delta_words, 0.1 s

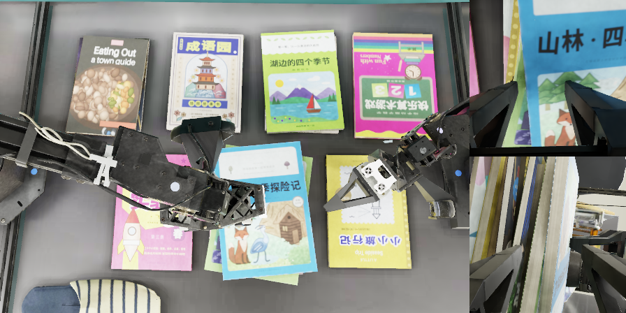R 155 705 99, -80 24 -55, -20 -97 -13, 47. L -29 697 87, 14 99 2, 99 -14 8, 36. Camera 809, -2 97 25, 100 2 0

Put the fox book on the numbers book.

R right 0 tipaway 0 open 1 L right 25 up 1 away 4 tipaway 0 close 1
